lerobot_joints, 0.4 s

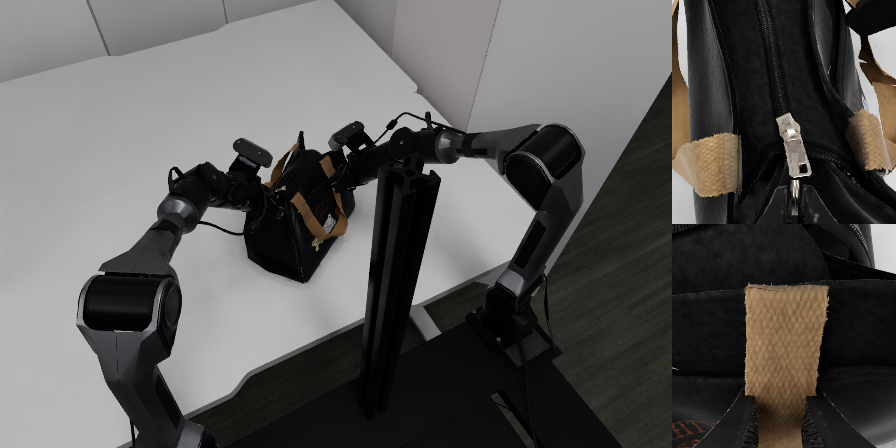R joints 14 91 -52 43 18 -42, 376 -140 154, 55 41 -73, 42 -89 -18, 18. L joints -32 97 -74 -32 37 52, 355 13 197, 31 -58 -75, -89 -46 -1, 2. Camera -274 186 937, 55 -28 -79, -45 -89 0
{"right_j1.pos": 13.9, "right_j2.pos": 90.7, "right_j3.pos": -51.7, "right_j4.pos": 42.6, "right_j5.pos": 17.5, "right_j6.pos": -41.8, "right_grip.pos": 18, "left_j1.pos": -32.0, "left_j2.pos": 96.7, "left_j3.pos": -74.5, "left_j4.pos": -31.8, "left_j5.pos": 36.6, "left_j6.pos": 52.1, "left_grip.pos": 2}

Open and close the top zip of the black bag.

{"right_j1.pos": 13.2, "right_j2.pos": 90.8, "right_j3.pos": -51.9, "right_j4.pos": 41.7, "right_j5.pos": 17.4, "right_j6.pos": -40.6, "right_grip.pos": 0, "left_j1.pos": -31.9, "left_j2.pos": 96.7, "left_j3.pos": -74.5, "left_j4.pos": -31.8, "left_j5.pos": 36.6, "left_j6.pos": 51.9, "left_grip.pos": 0}
